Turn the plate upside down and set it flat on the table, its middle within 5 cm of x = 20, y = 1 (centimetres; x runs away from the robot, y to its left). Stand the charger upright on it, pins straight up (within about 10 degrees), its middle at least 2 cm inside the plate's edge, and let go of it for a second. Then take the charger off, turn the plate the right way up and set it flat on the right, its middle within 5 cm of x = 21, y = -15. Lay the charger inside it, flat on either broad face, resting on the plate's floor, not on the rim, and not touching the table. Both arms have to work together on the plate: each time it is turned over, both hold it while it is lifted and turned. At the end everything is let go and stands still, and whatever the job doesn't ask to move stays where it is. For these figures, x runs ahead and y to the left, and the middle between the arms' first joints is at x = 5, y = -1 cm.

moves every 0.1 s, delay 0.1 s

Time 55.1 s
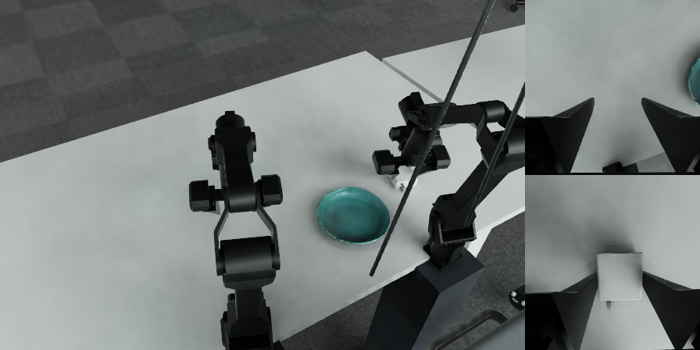C544 R592718467497597523599500514055 L485693416498597523599500510070

R500500500500500500489
R500500501500500500489
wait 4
R499496499
R498492498500499500490
R492482493500495500490
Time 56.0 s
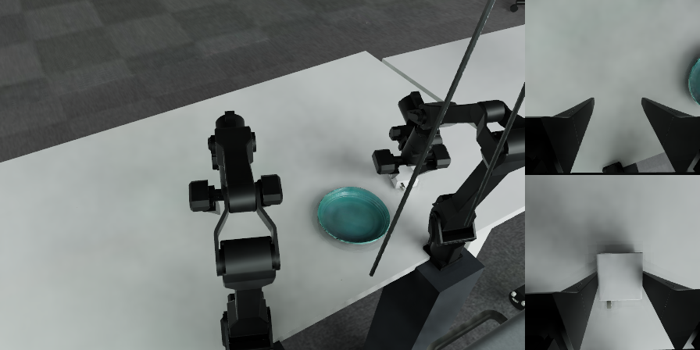C544 R592717467497597523599500514054 L485693416498597524599500510070

R486475488500492500490
R475471480501485500490
R468473473500480500490
R461479467500475500490
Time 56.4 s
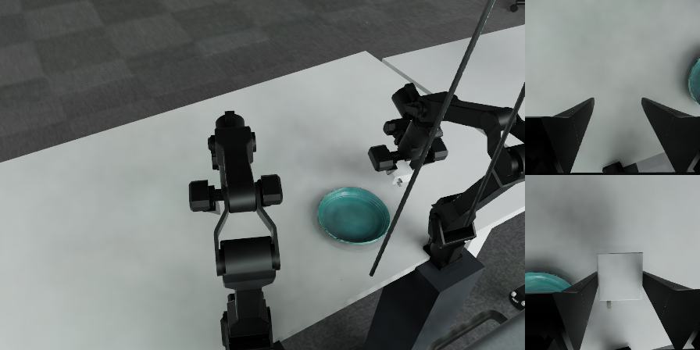C544 R584707461494597523596500528054 L485693416498597524599500510070

R458486464500472500490
R455495463500469500490
R456501463500469500490
R461510466500472500490
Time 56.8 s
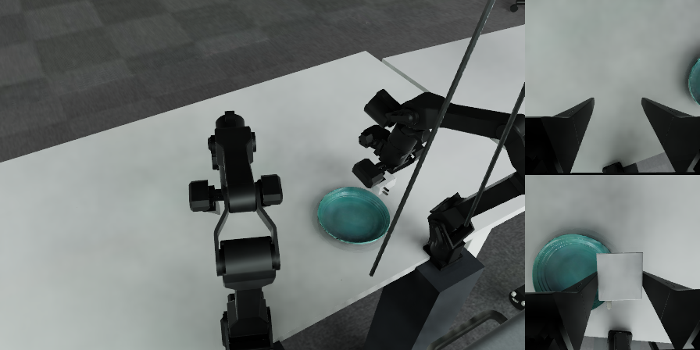C544 R565702445484597517574500568054 L485693416498597524599500510070

R465517469500476500490
R473523477500482500490
R479525482500487500490
R487522490500492500490
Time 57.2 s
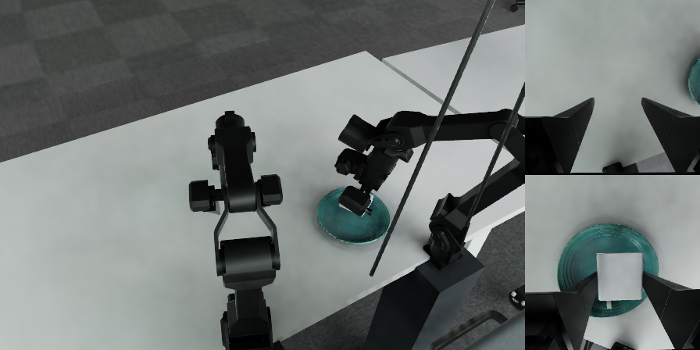C544 R555709436480597513554500584054 L485693416498597524599500510070

R492519493500495500490
R497512497
R499507499
R500502500
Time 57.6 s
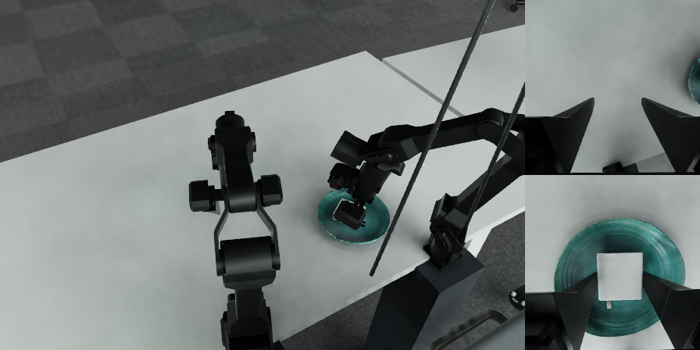C544 R552716434479597512549500587054 L485693416498597524599500510070

hold
hold
hold
R500501500500500500520
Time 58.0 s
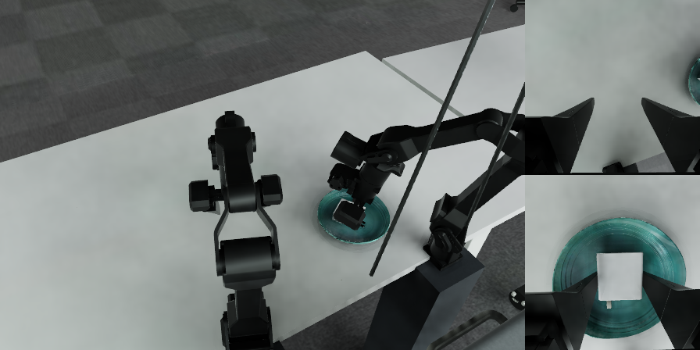C544 R552716434479597512549500587054 L485693416498597524599500510070

R500501500500500500520
R501501500500500500515
R500500500
hold
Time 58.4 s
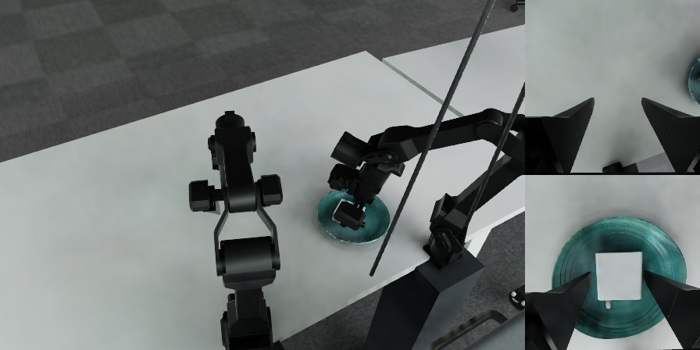C544 R552716434479597512549500587074 L485693416498597524599500510070

hold
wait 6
R500495500
R500490500
R500477500
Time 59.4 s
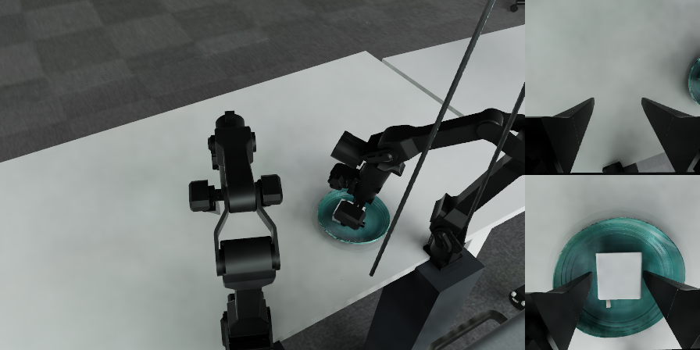C544 R552715434479597512549500587073 L485693416498597524599500510070

R500468500
R500460500
R500457500
R500466500
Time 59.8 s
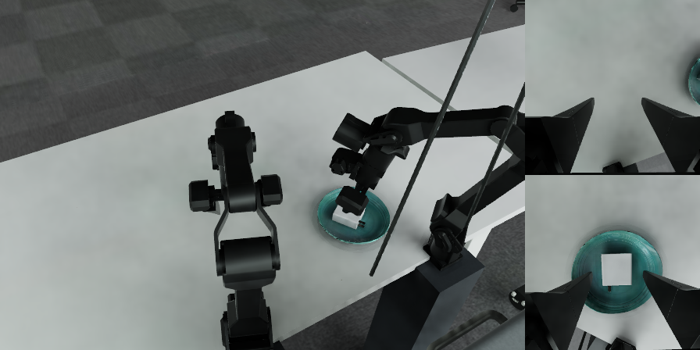C544 R552702434479597512549500587073 L485693416498597524599500510070

R500476500
R500489500
R500496500
hold
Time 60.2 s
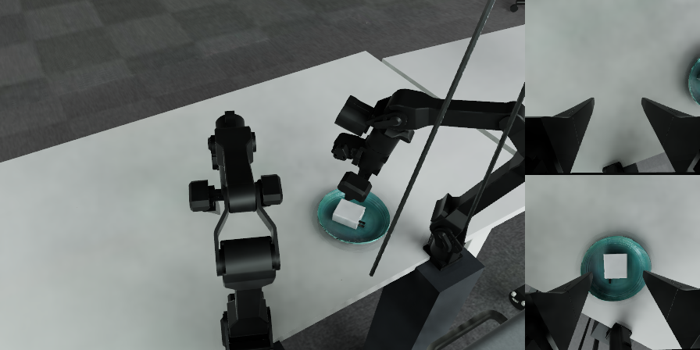C544 R552694434479597512549500587073 L485693416498597524599500510070

hold
hold
hold
hold
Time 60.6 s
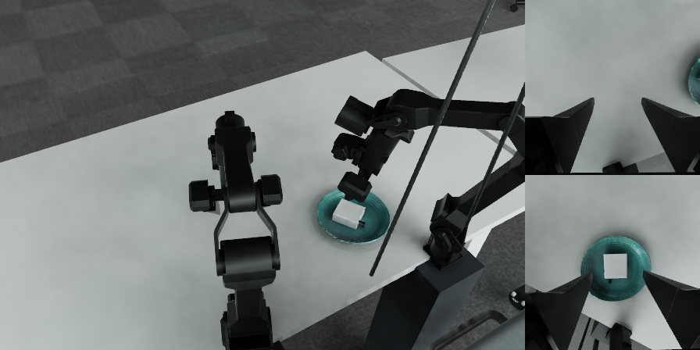C544 R552694434479597512549500587073 L485693416498597524599500510070

hold
hold
hold
hold
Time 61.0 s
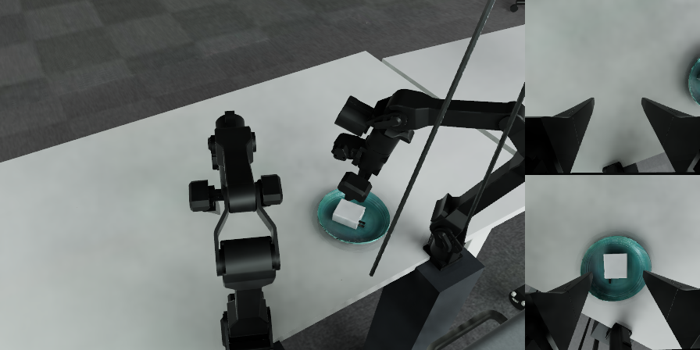C544 R552694434479597512549500587073 L485693416498597524599500510070

hold
hold
hold
hold
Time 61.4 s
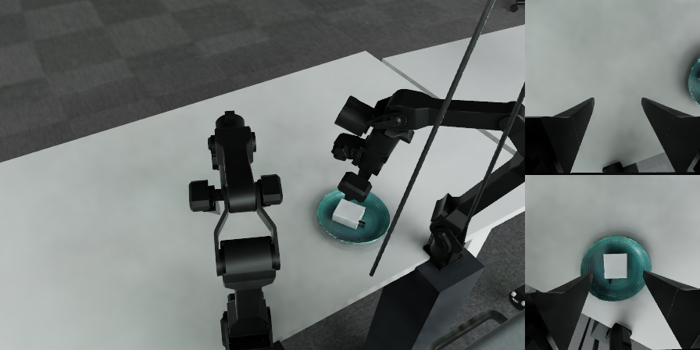C544 R552694434479597512549500587073 L485693416498597524599500510070

done
